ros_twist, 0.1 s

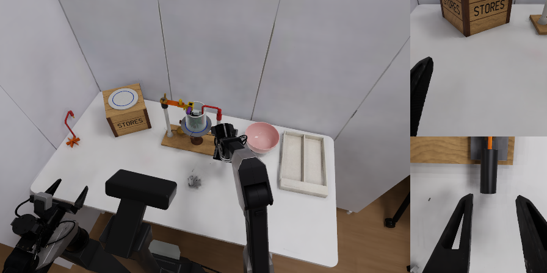R 420 -155 65, 43 0 -90, 0 -100 -1, 32. L 124 331 165, 100 -1 -3, -1 -100 -2, 98. Camera -138 -195 965, 57 14 -81, 24 -97 0

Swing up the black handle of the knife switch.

right_twist: {linear: {x: -0.002, y: -0.003, z: 0.003}, angular: {x: 0.00, y: 0.00, z: 0.00}}
right_gripper: {position: 0.032}
left_twist: {linear: {x: 0.000, y: 0.000, z: 0.000}, angular: {x: 0.00, y: 0.00, z: 0.00}}
left_gripper: {position: 0.098}
